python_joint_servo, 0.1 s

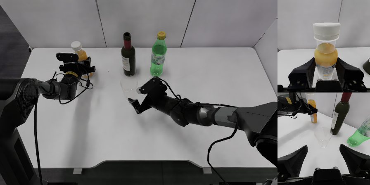R joints 44 114 -53 1 -20 -1, 356 31 99, 61 58 -54, 69 -72 0, 98. L joints -1 122 -55 0 -46 -1, 528 291 95, 94 -4 -33, -4 -100 -1, 53. Camera 22 36 683, 50 0 -87, 1 -100 0
right.servo_j([0.762, 1.989, -0.930, 0.011, -0.349, -0.021])
right.gripper.move(0.098)
left.servo_j([-0.013, 2.124, -0.961, 0.009, -0.801, -0.013])
left.gripper.move(0.053)

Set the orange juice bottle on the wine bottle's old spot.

right.servo_j([0.763, 1.916, -0.872, 0.024, -0.346, -0.038])
right.gripper.move(0.099)
left.servo_j([-0.005, 2.097, -0.945, 0.022, -0.825, -0.027])
left.gripper.move(0.013)
